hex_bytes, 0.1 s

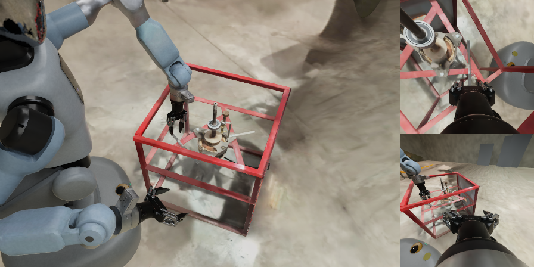R -67 899 495, 65 55 52, 62 1 -79, 104. L -113 1102 960, -9 98 -20, -79 -19 -58, 45. Camera 1469, 0 76 65, 100 0 0

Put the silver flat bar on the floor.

8008008008008008000007EB8028057FB7F67FD950
